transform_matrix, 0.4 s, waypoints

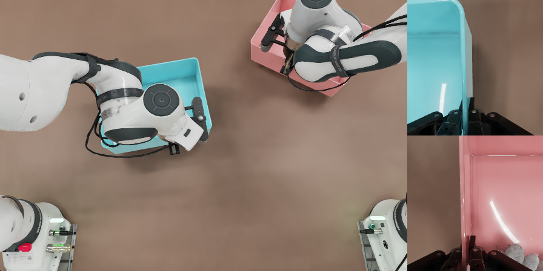R 487 -247 91, 7 -6 -100, 86 -51 9, 3. L 245 125 96, 12 2 -99, -98 -17 -12, 3. Camera -91 27 1040, 34 1 -94, -1 -100 -1
right matrix: 0.509 0.858 0.068 0.487 0.861 -0.506 -0.062 -0.247 -0.019 0.090 -0.996 0.091; gripper: 0.003
left matrix: 0.169 -0.979 0.117 0.245 -0.986 -0.167 0.024 0.125 -0.004 -0.120 -0.993 0.096; gripper: 0.003

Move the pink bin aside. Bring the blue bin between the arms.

right matrix: 0.005 0.997 0.075 0.513 1.000 -0.005 -0.002 -0.221 -0.002 0.075 -0.997 0.081; gripper: 0.000
left matrix: -0.241 -0.968 0.073 0.236 -0.971 0.240 -0.016 -0.011 -0.002 -0.075 -0.997 0.083; gripper: 0.000
